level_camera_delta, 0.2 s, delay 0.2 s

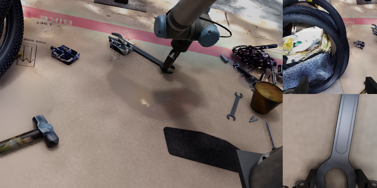R 259 691 986, -15 99 7, 44 1 90, 66. L -483 -40 621, 2 88 48, 100 0 -4, 87. Camera 708, 14 66 74, 98 -20 0

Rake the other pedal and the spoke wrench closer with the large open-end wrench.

R498497495501500500459 L500500500500500500501
